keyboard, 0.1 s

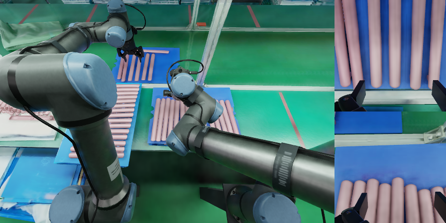R 52 605 416, 2 88 48, 100 -1 -3, 87. L -216 608 674, 0 100 6, 100 0 -3, 88. Camera 733, -1 89 46, 100 1 0

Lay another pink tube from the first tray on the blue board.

esc
